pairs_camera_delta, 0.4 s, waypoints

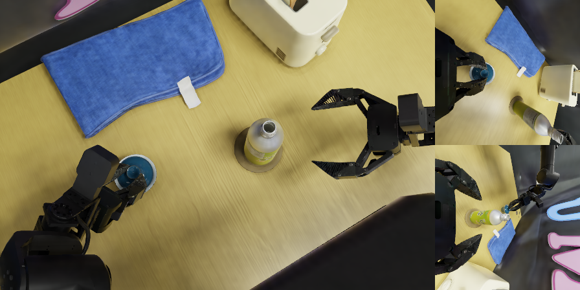R 154 -16 871, -91 6 42, 3 -98 21, 95. L -164 56 928, 30 -31 90, 85 52 -11, 27. Camera 993, 0 -21 -98

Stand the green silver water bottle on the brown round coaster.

R: position x=+0 y=+0 z=+0 | L: grip=+24
